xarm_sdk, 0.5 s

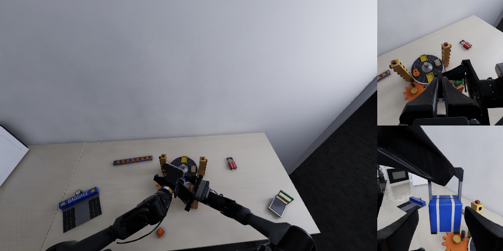R 260 18 275, 44 90 0, 90 -44 -1, 70. L 261 16 340, 71 -35 -62, -45 -89 -1, 7. Camera -40 7 971, 69 -4 -72, -3 -100 2
right.set_servo_cartesian([259.9, 17.7, 274.6, -82.9, -89.6, -33.3])
right.set_gripper_position(596)
left.set_servo_cartesian([261.4, 15.6, 339.9, -179.2, -52.0, -27.1])
left.set_gripper_position(59)

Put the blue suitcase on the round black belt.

right.set_servo_cartesian([252.8, -19.9, 272.6, -168.6, -88.6, 50.1])
right.set_gripper_position(585)
left.set_servo_cartesian([260.6, 17.9, 344.7, -179.8, -52.8, -26.6])
left.set_gripper_position(0)
